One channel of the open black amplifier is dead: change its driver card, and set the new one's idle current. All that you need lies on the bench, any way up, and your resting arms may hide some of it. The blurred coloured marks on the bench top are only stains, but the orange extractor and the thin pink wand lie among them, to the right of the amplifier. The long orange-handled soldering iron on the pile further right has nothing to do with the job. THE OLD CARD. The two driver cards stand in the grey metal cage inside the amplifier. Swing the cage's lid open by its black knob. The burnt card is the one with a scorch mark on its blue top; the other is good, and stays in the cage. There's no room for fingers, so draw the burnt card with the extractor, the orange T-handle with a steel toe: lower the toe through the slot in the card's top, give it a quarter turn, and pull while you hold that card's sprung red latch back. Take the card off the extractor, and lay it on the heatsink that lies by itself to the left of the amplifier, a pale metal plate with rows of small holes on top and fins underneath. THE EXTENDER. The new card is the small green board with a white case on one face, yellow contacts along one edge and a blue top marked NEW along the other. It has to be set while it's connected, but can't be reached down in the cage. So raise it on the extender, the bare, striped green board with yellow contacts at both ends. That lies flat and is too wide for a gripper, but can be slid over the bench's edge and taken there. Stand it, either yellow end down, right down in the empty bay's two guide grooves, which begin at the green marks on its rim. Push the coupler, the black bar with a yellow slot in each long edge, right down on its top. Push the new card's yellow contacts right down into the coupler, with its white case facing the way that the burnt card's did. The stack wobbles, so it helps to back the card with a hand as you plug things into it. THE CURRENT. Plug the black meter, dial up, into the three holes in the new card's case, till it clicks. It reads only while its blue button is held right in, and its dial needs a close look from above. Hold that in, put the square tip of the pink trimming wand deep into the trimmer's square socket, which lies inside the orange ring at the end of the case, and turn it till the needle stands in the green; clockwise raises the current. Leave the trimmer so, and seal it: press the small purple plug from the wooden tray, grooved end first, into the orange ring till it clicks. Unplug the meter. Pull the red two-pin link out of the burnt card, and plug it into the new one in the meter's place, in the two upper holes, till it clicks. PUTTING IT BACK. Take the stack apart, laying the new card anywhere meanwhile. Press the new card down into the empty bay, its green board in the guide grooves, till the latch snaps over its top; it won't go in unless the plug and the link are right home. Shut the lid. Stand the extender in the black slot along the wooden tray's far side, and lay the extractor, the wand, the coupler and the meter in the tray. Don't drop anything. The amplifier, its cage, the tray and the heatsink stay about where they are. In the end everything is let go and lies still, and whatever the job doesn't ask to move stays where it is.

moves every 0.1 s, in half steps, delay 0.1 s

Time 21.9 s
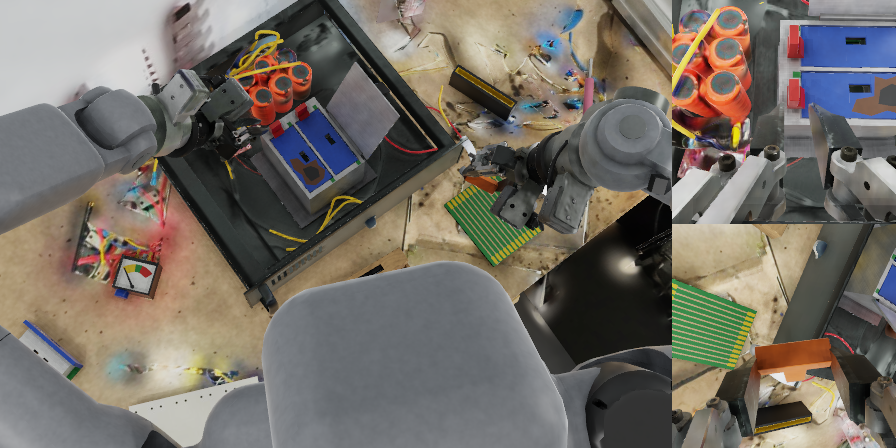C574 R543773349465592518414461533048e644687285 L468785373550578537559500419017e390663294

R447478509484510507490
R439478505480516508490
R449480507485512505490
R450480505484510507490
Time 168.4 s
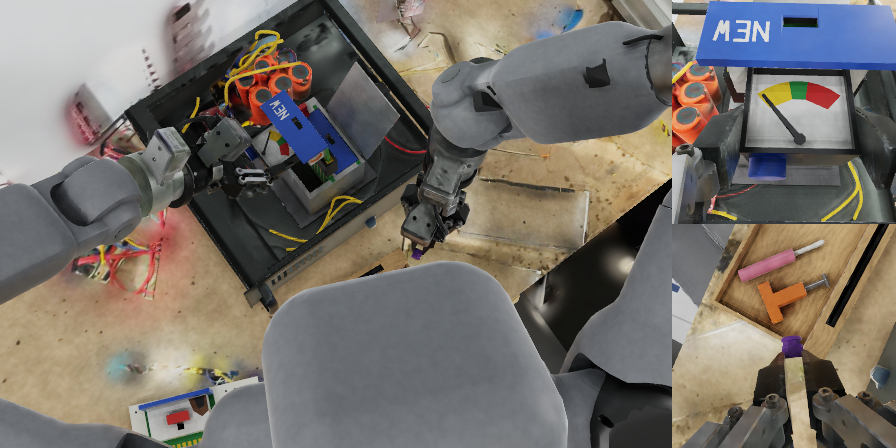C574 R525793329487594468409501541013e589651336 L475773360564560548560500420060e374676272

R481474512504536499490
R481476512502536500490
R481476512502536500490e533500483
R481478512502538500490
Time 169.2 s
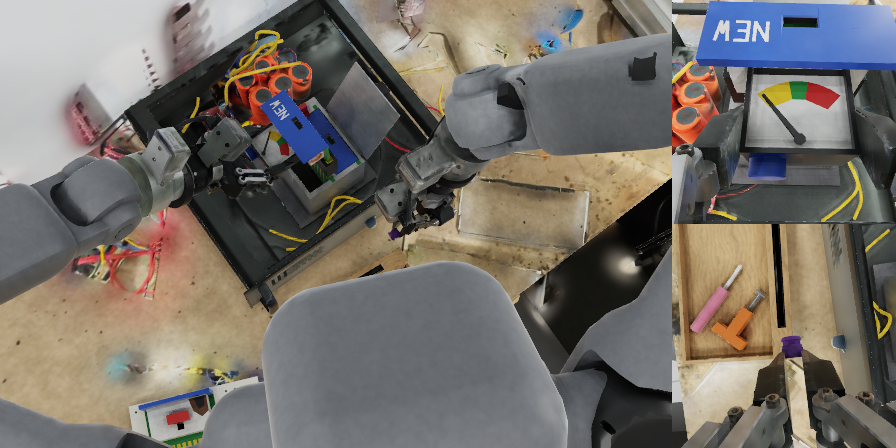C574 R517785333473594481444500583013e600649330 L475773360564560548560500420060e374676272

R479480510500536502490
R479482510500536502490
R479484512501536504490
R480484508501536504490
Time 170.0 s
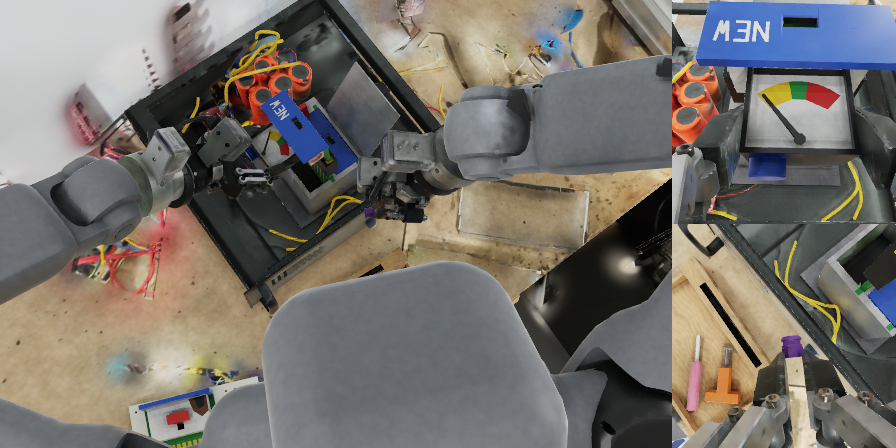C574 R508779338464593500495498600013e605651327 L475773360564560548560500420060e374676272

R488492506509534498490
R483492502509534498490e458476513
R482492498509532498490e441466517
R485492503512530494490
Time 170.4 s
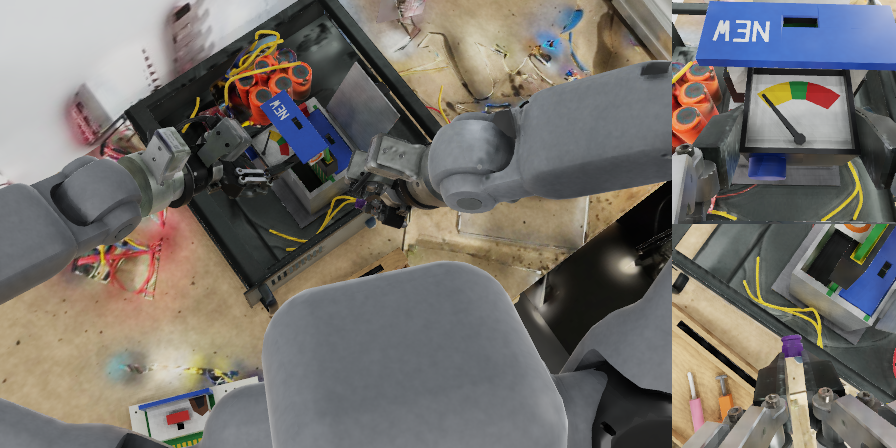C574 R505777341466593515523492597013e600649329 L475773360564560548560500420060e374676272

R483494502511532496490
R479494501513530497490
R482496500513530495490e422496530
R480496498512530494490
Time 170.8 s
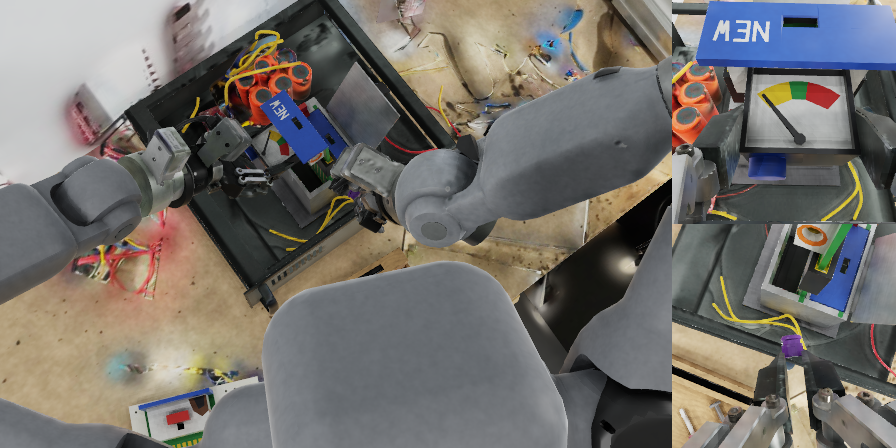C574 R503776343476592532547483587013e588646334 L475773360564560548560500420060e374676272

R480496500512530494490
R479496503513530497490
R476496505513530497490
R474496506511530496490
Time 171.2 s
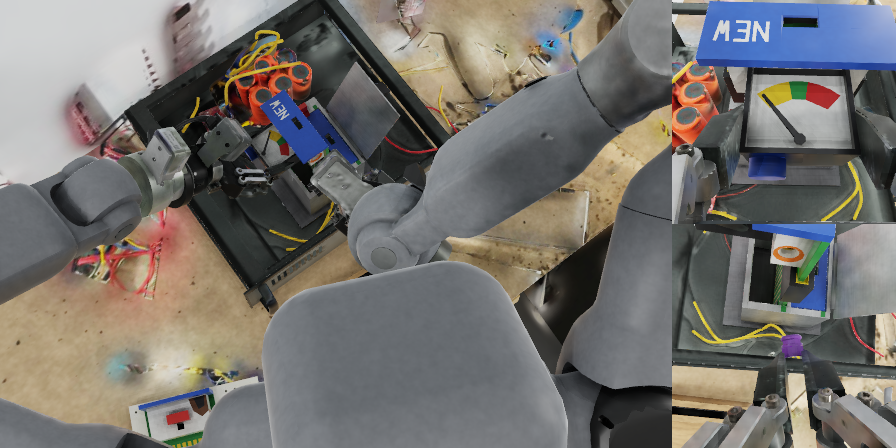C574 R500775344488589545566473570013e571648339 L475773360564560548560500420060e374676272

R471496512511528496490e438552529
R477498509509518498490e470554526
R479504501500506502490
R484502507
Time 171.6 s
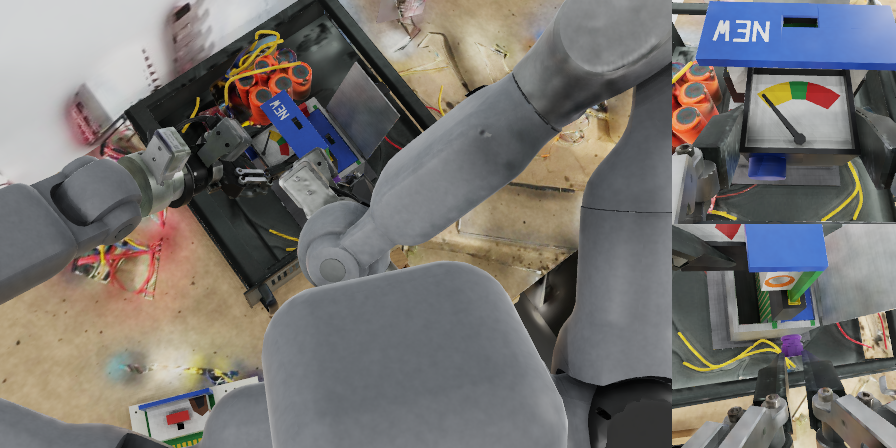C574 R496774347498586552575467557013e560655343 L475773360564560548560500420060e374676272

R487500511
R490500510e505520507
R490500508500502500490e504522509
R490500510
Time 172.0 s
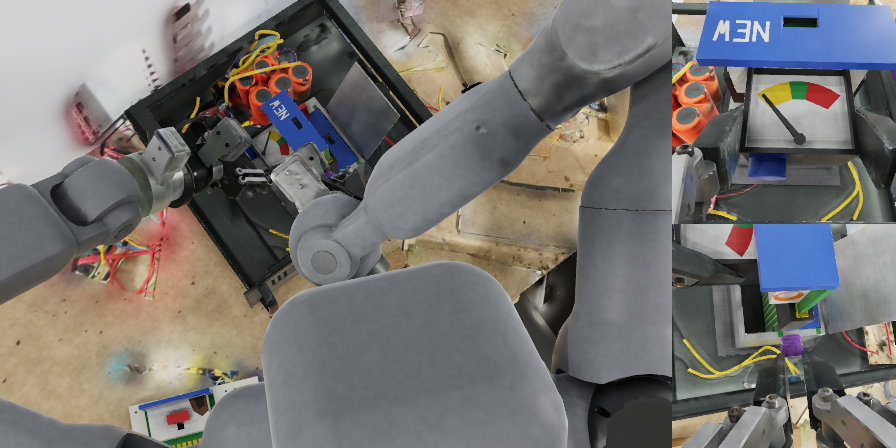C574 R494774348498586551576467557013e560657344 L475773360564560548560500420060e374676272

R490500510
R495500505
hold
hold
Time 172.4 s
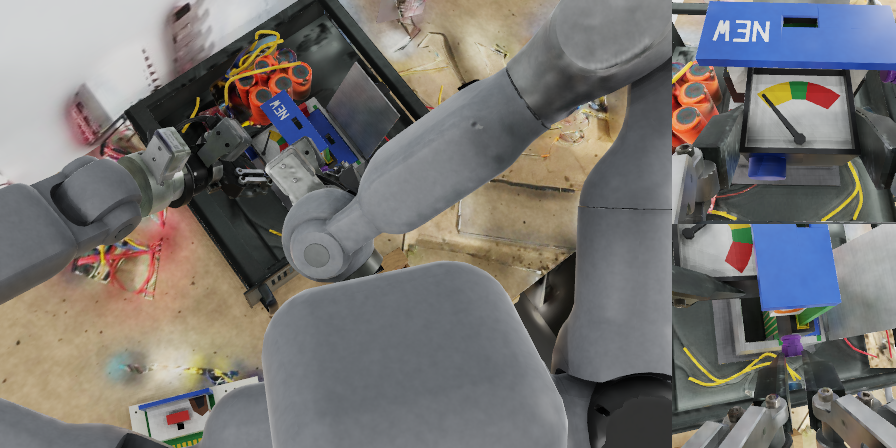C574 R493774350499586552576467556013e560658345 L475773360564560548560500420060e374676272

hold
R497502503
R494500507
R493500511
R493500513
R493500513
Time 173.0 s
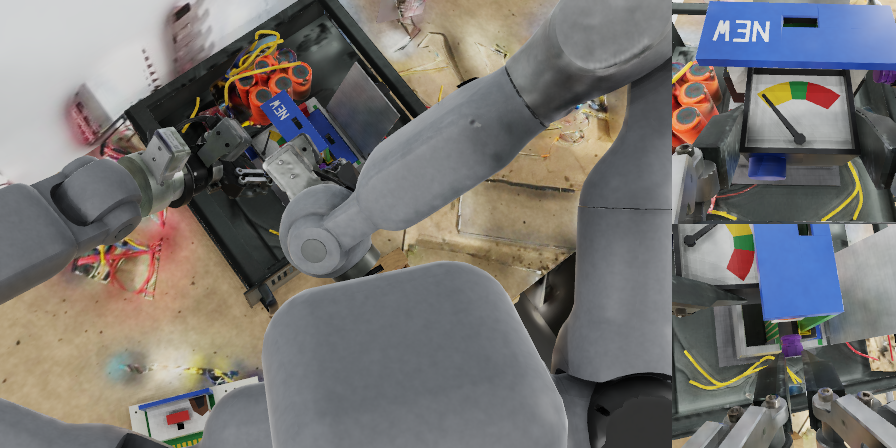C574 R492774351499586551576468556013e560659345 L475773360564560548560500420060e374676272

R494500509500500498490e505516505
R494500507e505518505
R492500508
R495498513
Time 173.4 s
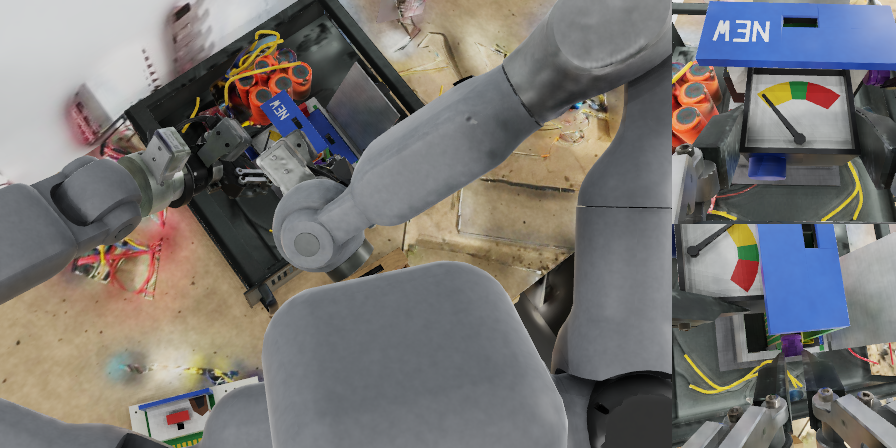C574 R490774353499586551576467556013e560660346 L475773360564560548560500420060e374676272

R495498513
R493500511
R492500510
R500500500
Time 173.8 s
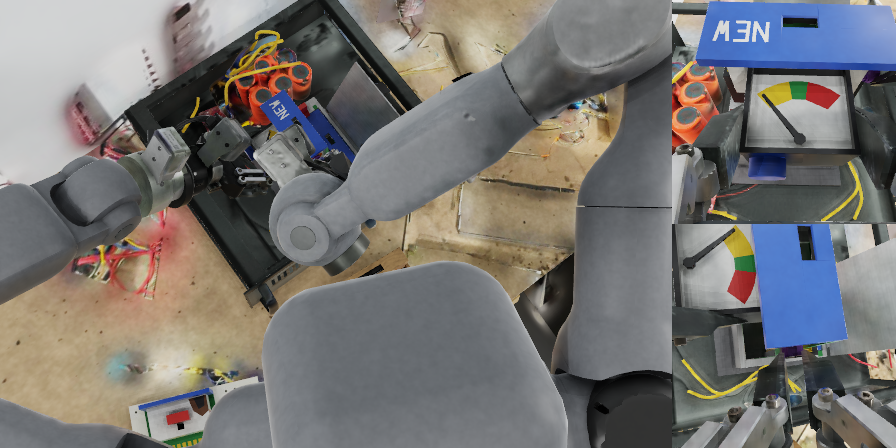C574 R490774354500586551576467556013e560661346 L475773360564560548560500420060e374676272

R500500500500500500490
hold
hold
hold
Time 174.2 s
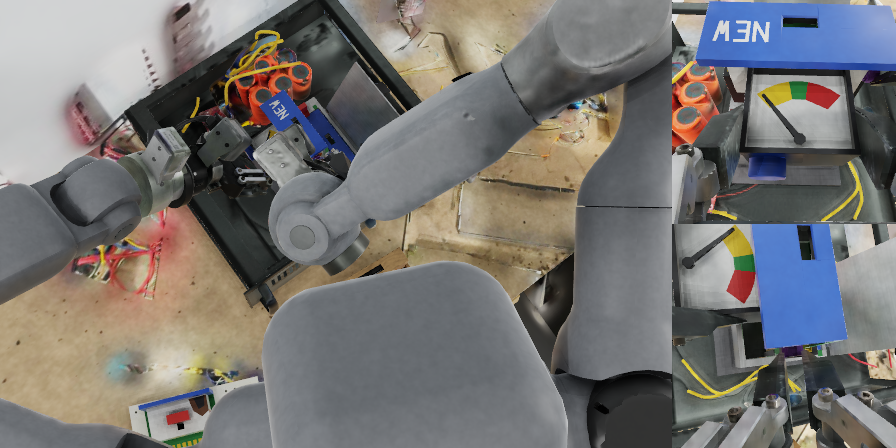C574 R490774354500586551576467556013e560661346 L475773360564560548560500420060e374676272

hold
R500498500
R500496500
R498498502
R497498505
R496498507
R494498509
R500500500
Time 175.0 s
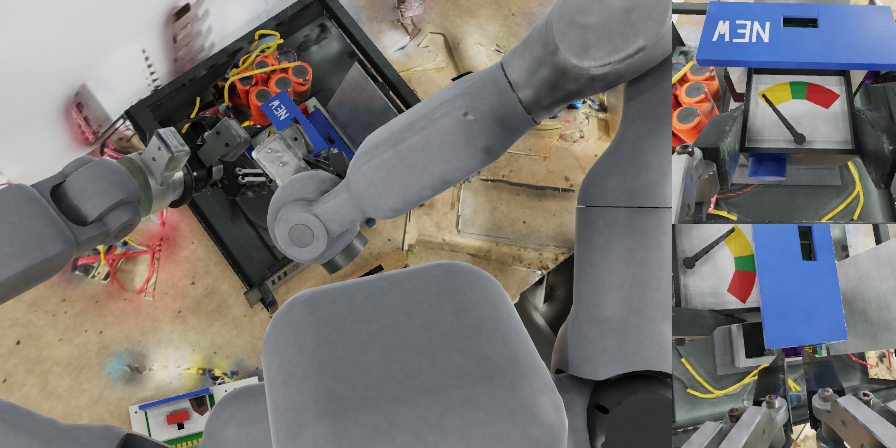C574 R490774354501586551575466557013e560661346 L475773360564560548560500420060e374676272

R500500500500500500490
R500498500
hold
hold
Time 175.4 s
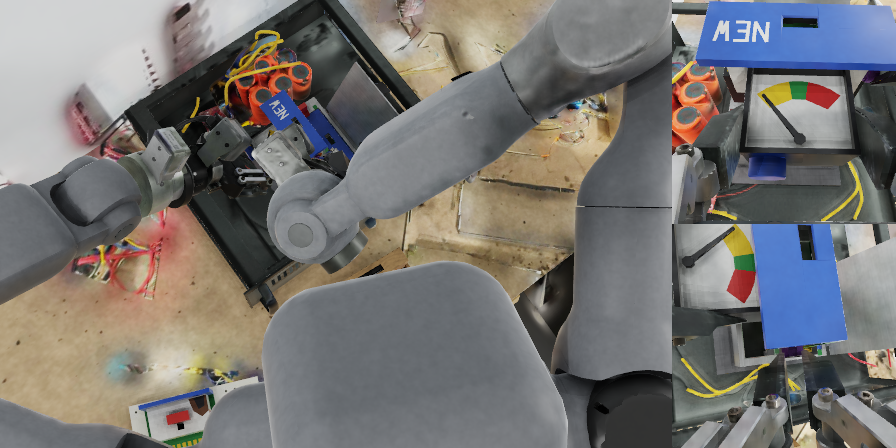C574 R490774354501586550575466557013e560661346 L475773360564560548560500420060e374676272

hold
R502496498
R505494497
R505496497
R504498499
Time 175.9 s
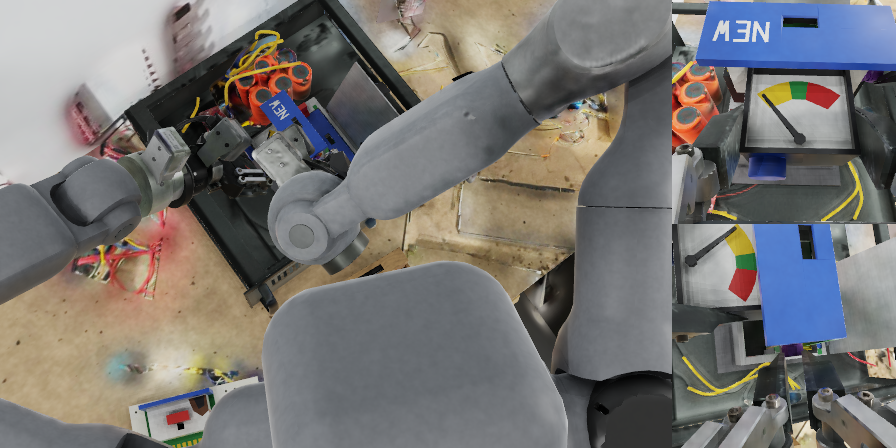C574 R490774354500586550575466557013e560660346 L475773360564560548560500420060e374676272

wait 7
R498500502
R495500503
R494500507
R495500505
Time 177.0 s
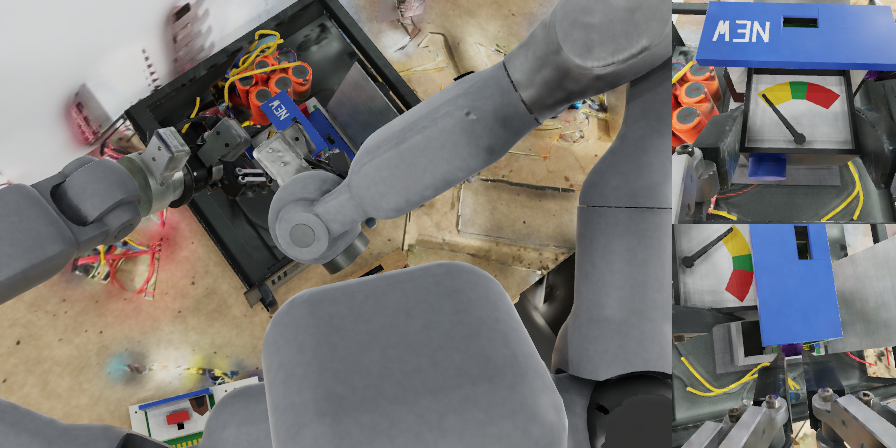C574 R490773354501586551575466556013e560660346 L475773360564560548560500420060e374676272

R493500505
R492500506
R492500508
R490498508
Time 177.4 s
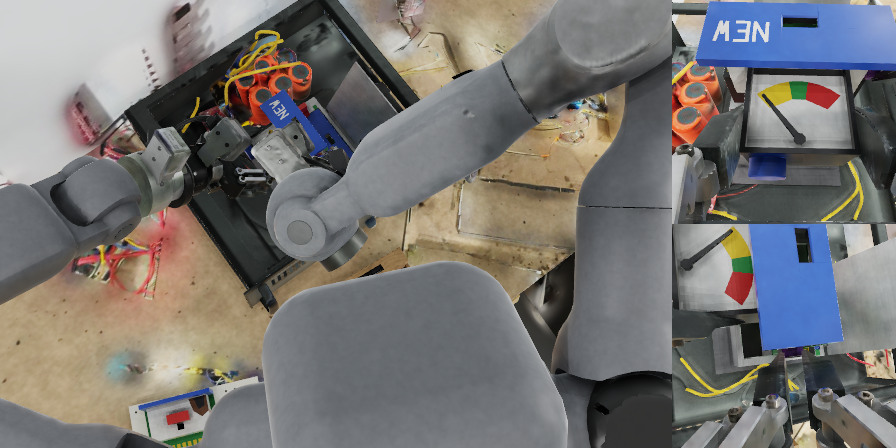C574 R490774354501587550575466557013e560660346 L475773361564560548560500420060e374676272

R492498506
R493498505e503510503
R495498503e503510503
R495500503
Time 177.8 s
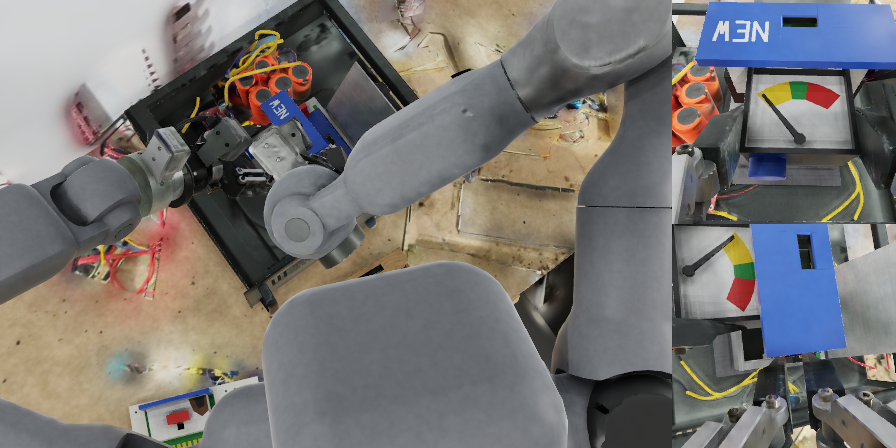C574 R490774355501586550575466557013e560661346 L475773361564560548560500420060e374676272

R495500503
R496500501
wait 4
R497500503
R497500503
R497500503
hold
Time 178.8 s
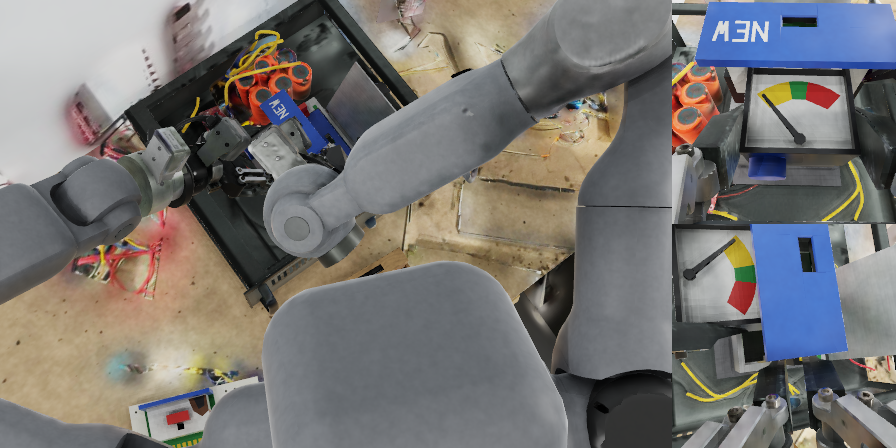C574 R489774355501586550575466557013e560662346 L475773361564560548560500420060e374676272

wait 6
R500500502500500500514
R500500500500500500506
R507498489
R513498480
R514500483
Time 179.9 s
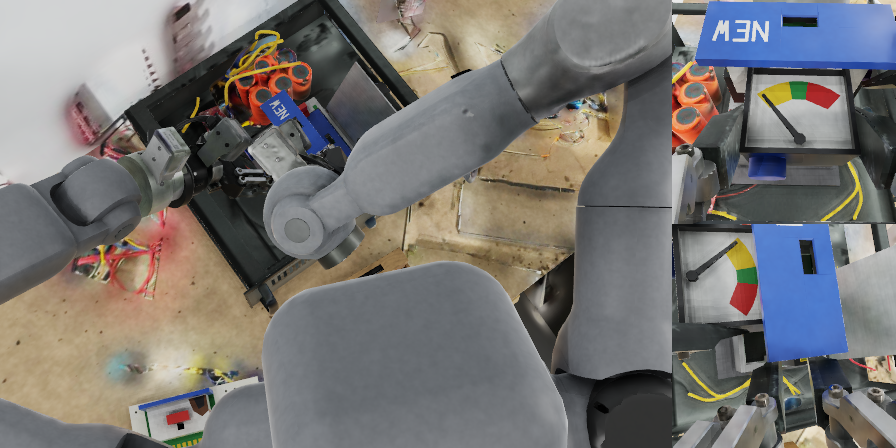C574 R489773355500586551575466557019e560661346 L475773360564560548560500420060e374676272

R513498487
R515498489
R513496487
R513496487
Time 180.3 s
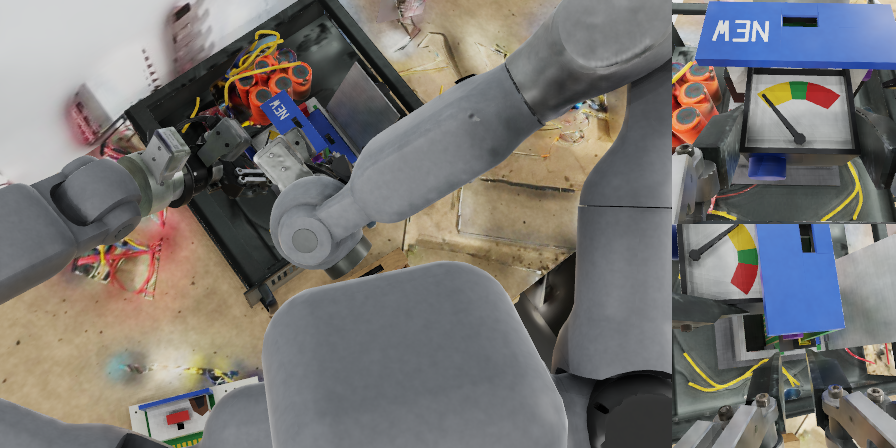C574 R491773352500586551575466557019e561661346 L475773360564560548560500420060e374676272

R513496489
R513498489
R510500492
R507500495
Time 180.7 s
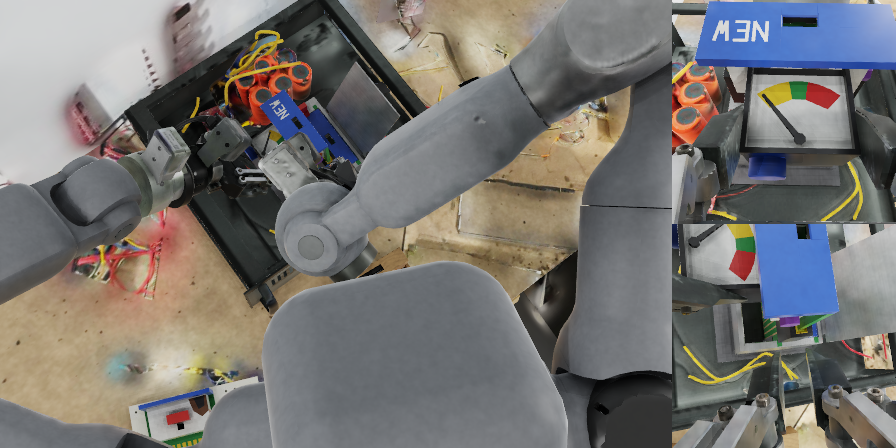C574 R492772350500586551575466557019e562660346 L475773360564560548560500420060e374676272

R507500497
R507500497
R507502497
R506502499
R506500499
R506500499
R506502499
R507502497
R507502497
R507502497
R506502499
R506502499
R504502499
R504502499
R504502499
R504502499
R504502499
R504500499
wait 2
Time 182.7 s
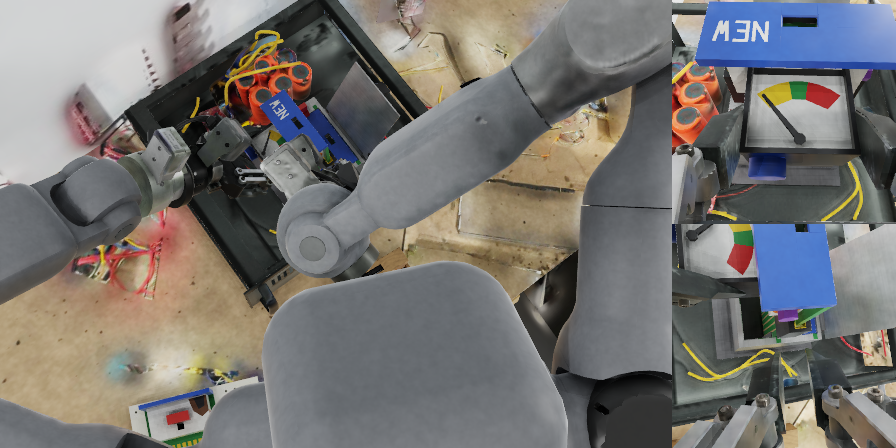C574 R493772350501586550575466557019e563660345 L475773360564560548560500420060e374676272

hold
R495460505498498516540
R485418511495496532540
R482430518495496540535
R479466520495498542516
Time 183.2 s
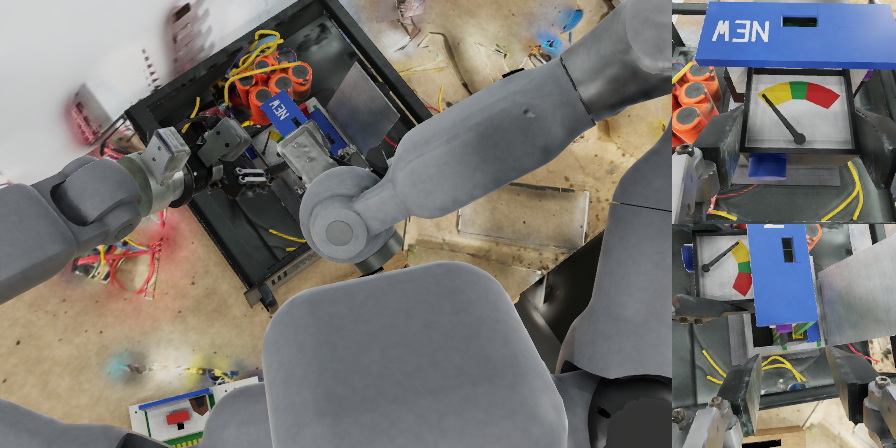C574 R491763351487587548578478559052e574658343 L475773360564560548560500420060e374676272

R483504523494500525506
R483518529496500509500
R479518528499500504500
R486512517
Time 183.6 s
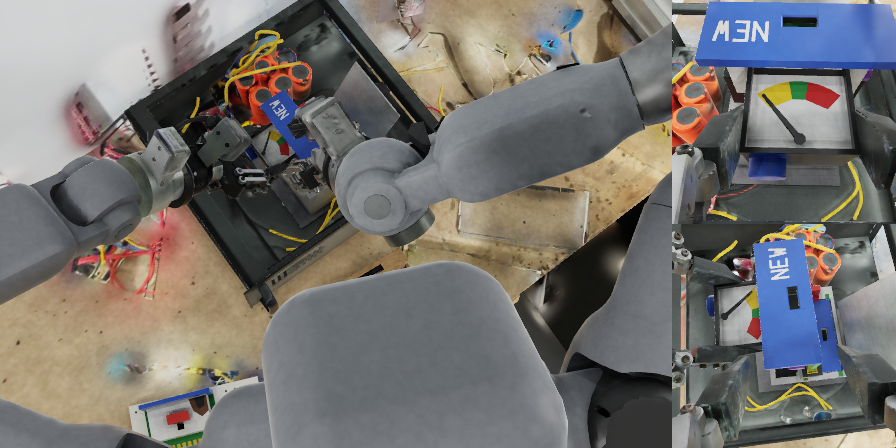C574 R487762356473585546579492560062e587661341 L475773360564560548560500420060e374676272

R487510511
R487510513
R486510515
R489508512
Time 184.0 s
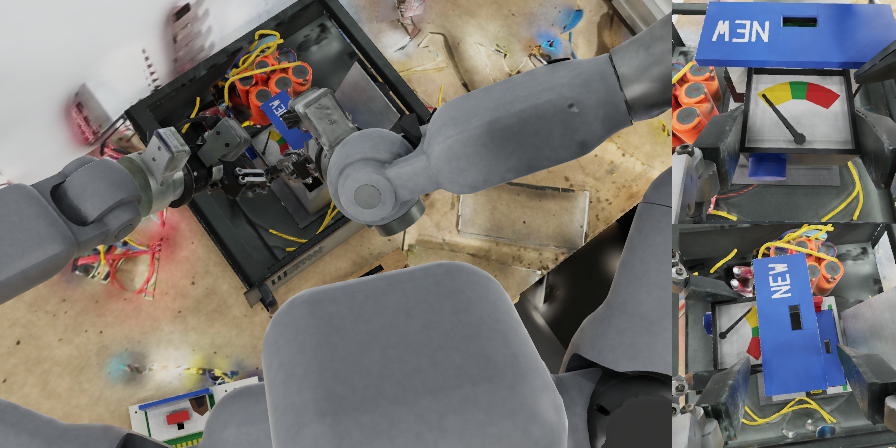C574 R484764360473584547580493560062e585662342 L475773360564560548560500420060e374676272

R490508510
R490508508
R490508508
R492508508
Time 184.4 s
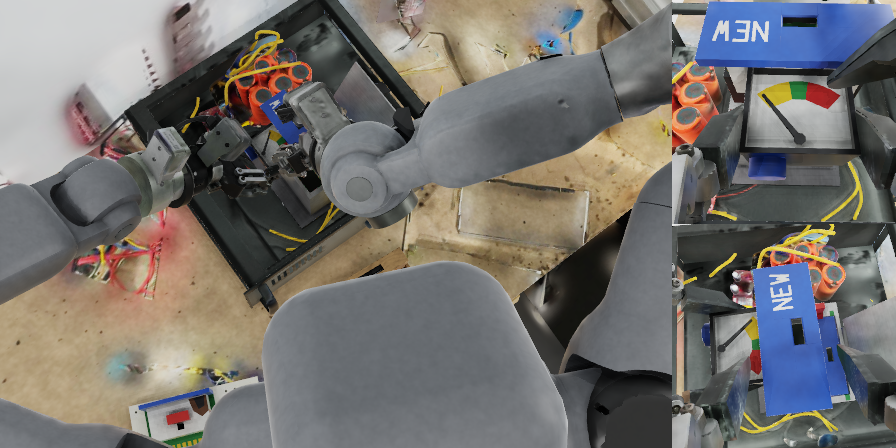C574 R483765362473584546580493560062e584663343 L475773360564560548560500420060e374676272

R495506505
R496504499
R497502497
hold
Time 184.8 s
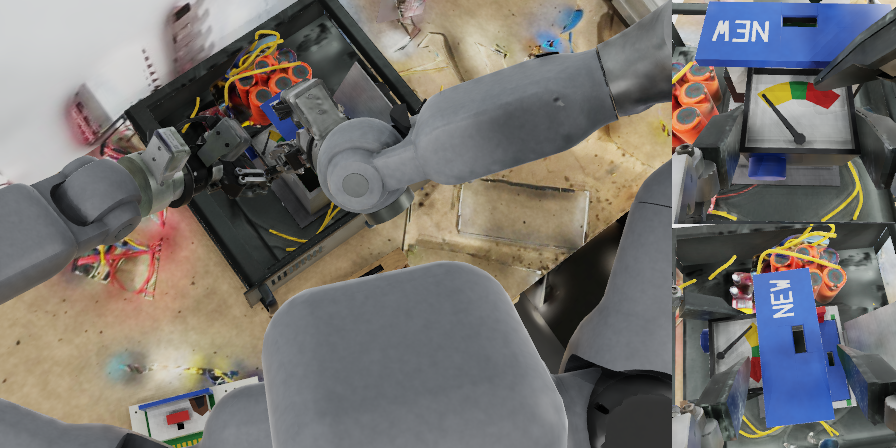C574 R482765363473584547580493560062e583663343 L475773360564560548560500420060e374676272

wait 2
R498502500498498500460
R498502500498498502460
R500500502500500502460
R500500500500500500460
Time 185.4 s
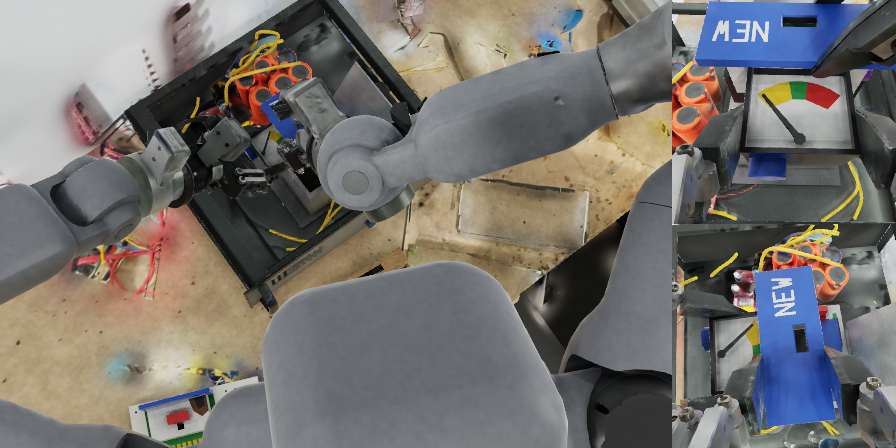C574 R482766363473585545579493561042e583663343 L475773360564560548560500420060e374676272

R500500500500500500460
R500500500500500500460
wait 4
L495502495
L490502492
L485502486
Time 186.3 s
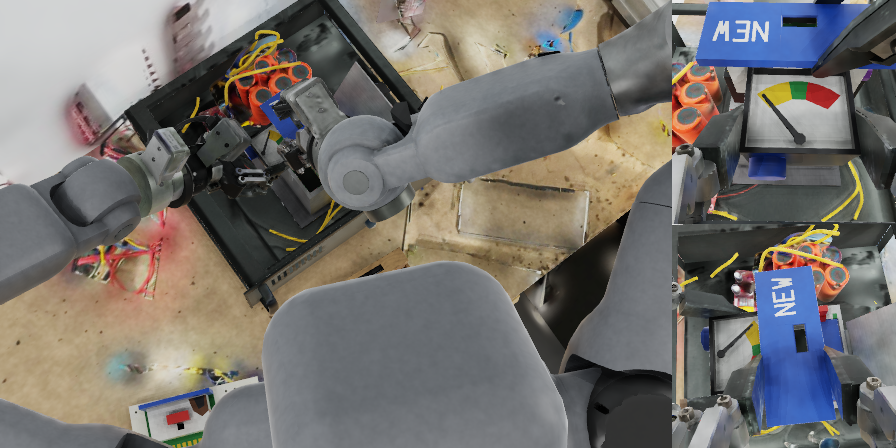C574 R482766363473585545579493561042e583663343 L475773360564560548560500420060e374676271

L483502486
L472502477
L462502469
L466496451507504497490
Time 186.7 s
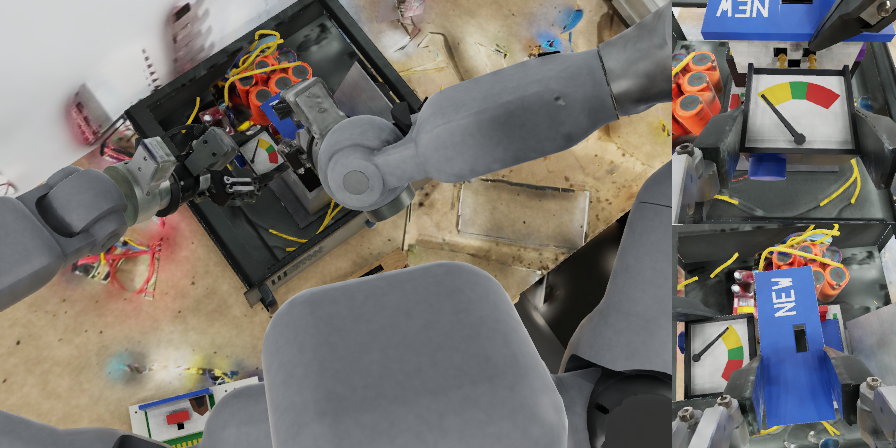C574 R482766363473585545579493561042e583663343 L470773357564560548559500420060e372676265

L478488436513508497490
L486492442509506496490
L499484442512508494490
L504478435516510493490
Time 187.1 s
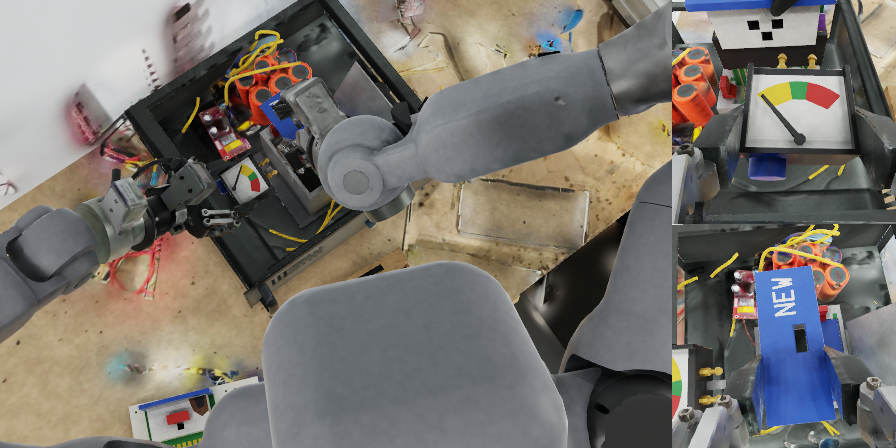C574 R482766363473585545579493561042e583663343 L466771346568555549555506417060e369679250

L508478426518510492490
L507486452512508494490
L507488452509508496490
L507484442515510495490
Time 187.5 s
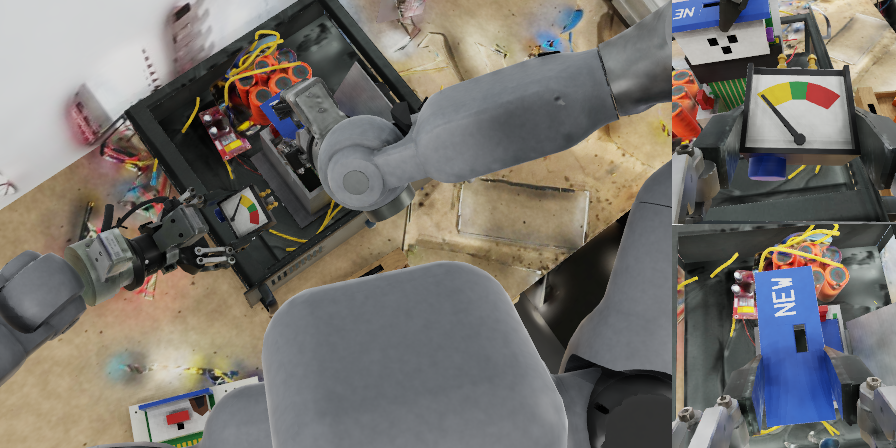C574 R482766363473585545579493561042e583663343 L467767334573547549549513414060e368685233

L508482428516510491490
L506488454510506494490
L508498455507506495490
L514502438509510496490
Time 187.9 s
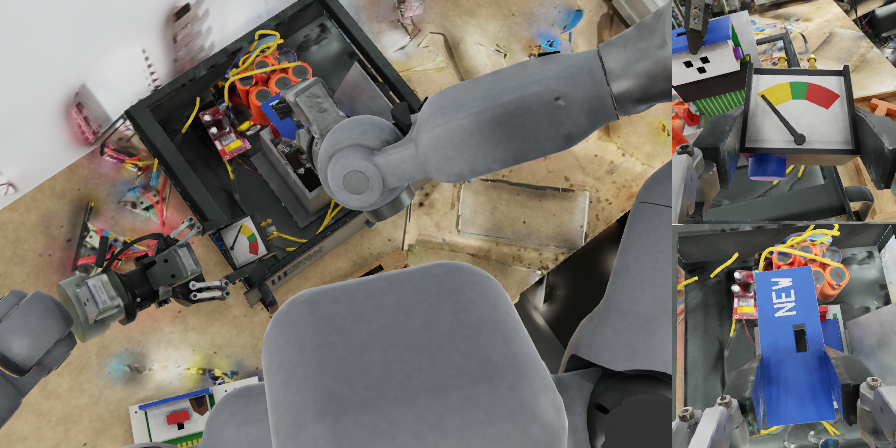C574 R482766363473585545579493561042e583663343 L468764323578539549544520413060e371691217

L515504425508510494490
L510502453505506495490
L514514458501504496490
L519524445500506498490
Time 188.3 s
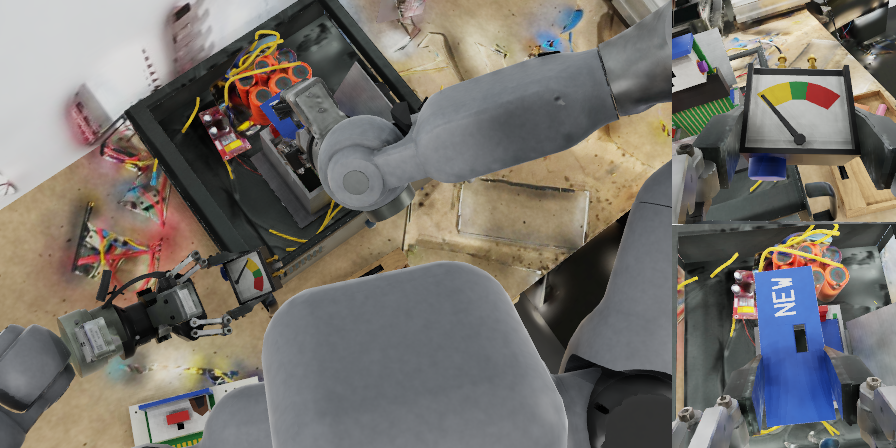C574 R482766363473585545579493561042e583663343 L471765312582534545539524411060e375695206

L522532431497508497490
L516520456497504497490
L517528463494502499490
L522540456492504498490
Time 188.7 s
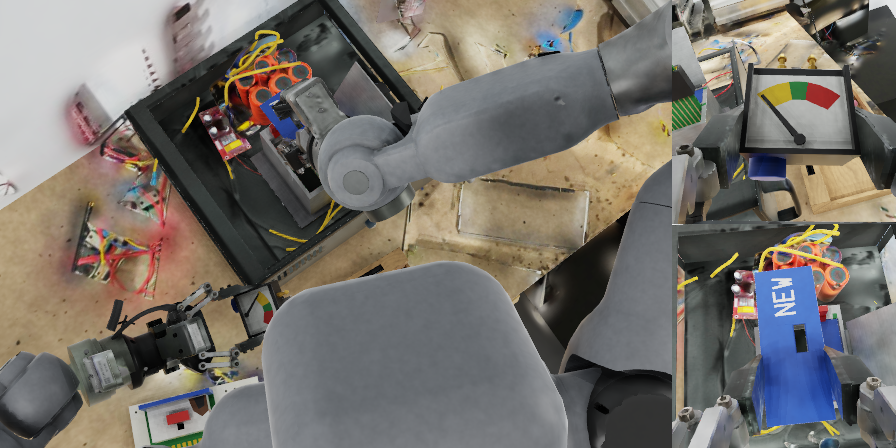C574 R482766363473585545579493561042e583663343 L474769302584534542536523409060e377695203

L527548443490506498490
L515534462492504500490e495500511
L516538467490502500490
L520548466489502502490
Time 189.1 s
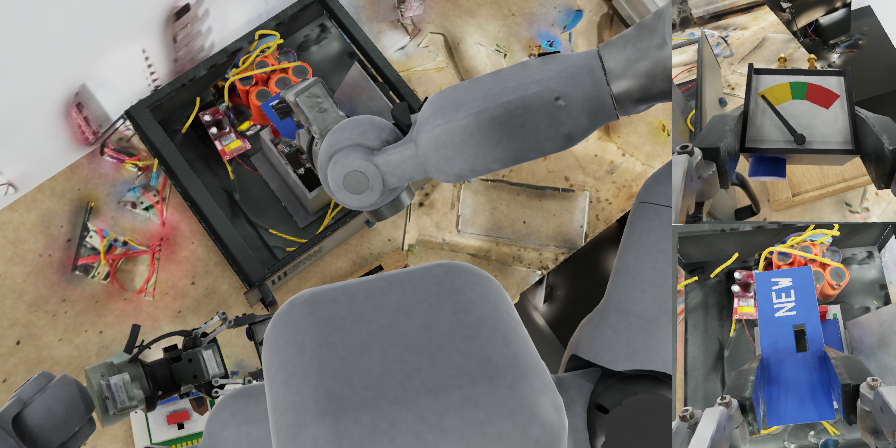C574 R482766363473585545579493561042e583663343 L478776294586535537533518407060e375693209

L525558450487504501490
L516538465492504500490
L521550470484500507490
L530562486481490510490e495514624
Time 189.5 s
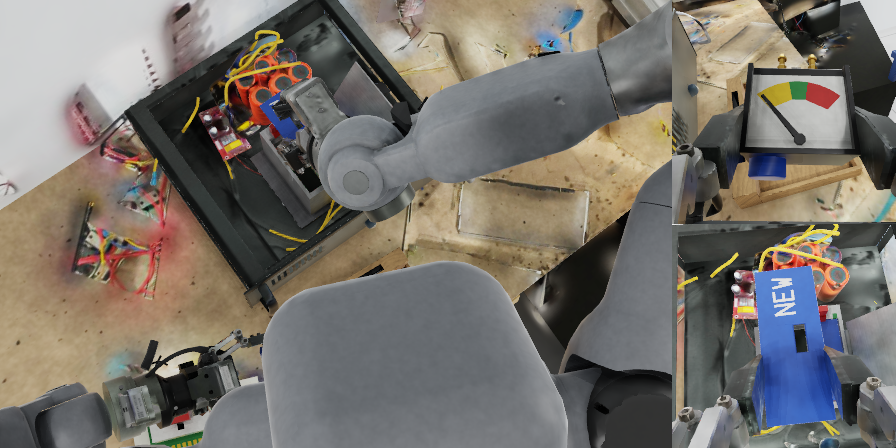C574 R482766363473585545579493561042e583663343 L482785289586538535532513406060e368687233

L540558484484490509490
L539554499483484511490
L537554517480480514490
L532532513488488510490e520530595
